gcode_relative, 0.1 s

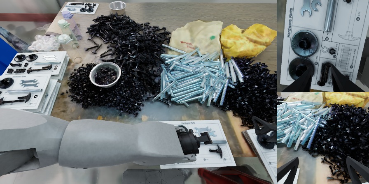R 443 -447 157, 92 -1 -39, -2 -100 -1, 89. L 357 -85 76, 7 -31 -95, -98 -17 -2, 34. Camera 324 124 640, 47 -1 -88, -1 -100 1

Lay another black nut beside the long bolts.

T2 G91 G1 X8.3 Y12.8 Z0.3 A0.4 B-0.3 C2.9 S34.9
